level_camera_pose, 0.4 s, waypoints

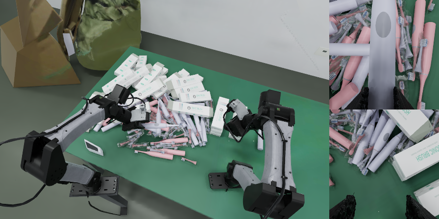R 279 667 370, -38 84 38, 76 5 65, 49. L -101 726 398, 59 80 5, 0 7 -100, 24. Camera 884, 0 83 56, 100 0 0
R570667343462584538576505565049 L475681350559580505500507400024

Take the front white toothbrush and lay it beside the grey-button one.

R539666343434571524537503593051 L498678353554583486476499403000
